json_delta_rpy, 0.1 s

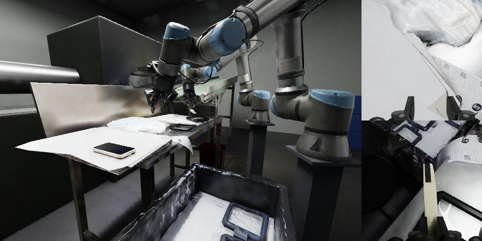R 499 -85 136, -15 53 -84, 96 27 0, 14. L 625 260 161, 34 -43 -83, -77 -63 1, 41. Camera 452 901 238, 11 -98 -18, -99 -11 0

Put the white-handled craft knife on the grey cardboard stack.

{"right": {"position": {"x": 4.8, "y": 8.2, "z": 7.5}, "rotation": {"roll": 0.3, "pitch": 0.0, "yaw": -3.8}, "grip": 0.00}, "left": {"position": {"x": -10.8, "y": -23.7, "z": 6.8}, "rotation": {"roll": 0.1, "pitch": 0.2, "yaw": -3.9}, "grip": 0.46}}
